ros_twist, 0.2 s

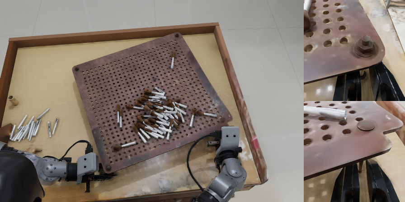R 313 -430 23, 94 3 -34, 3 -100 1, 10. L 174 -111 23, 13 -90 -41, -99 -13 -1, 13. Camera -49 -223 788, 52 1 -86, 1 -100 0

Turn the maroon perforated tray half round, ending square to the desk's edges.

right_twist: {linear: {x: 0.019, y: 0.037, z: 0.001}, angular: {x: -0.02, y: 0.00, z: 0.16}}
right_gripper: {position: 0.000}
left_twist: {linear: {x: -0.035, y: 0.014, z: 0.003}, angular: {x: -0.02, y: 0.02, z: 0.06}}
left_gripper: {position: 0.011}
